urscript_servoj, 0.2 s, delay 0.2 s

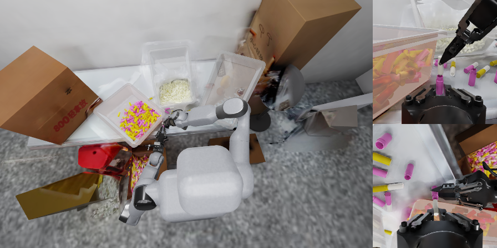R joints 38 79 -96 94 -69 18 -14, 479 172 78, 28 52 -81, -88 47 0, 9. L joints 82 -63 -13 -109 -22 6 -14, 480 178 19, 94 -17 -30, -17 -98 0, 14. Camera 28 13 1210, 35 -2 -93, -10 -100 -2
servoj([0.6686, 1.3822, -1.6708, 1.6391, -1.2077, 0.3064, -0.2413]) # right
rq_move(228) # right
servoj([1.4385, -1.1082, -0.2190, -1.9066, -0.3815, 0.1109, -0.2374]) # left
rq_move(213) # left

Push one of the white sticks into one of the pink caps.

servoj([0.5959, 1.3625, -1.6210, 1.6190, -1.2696, 0.3418, -0.2573]) # right
rq_move(255) # right
rq_move(255) # left
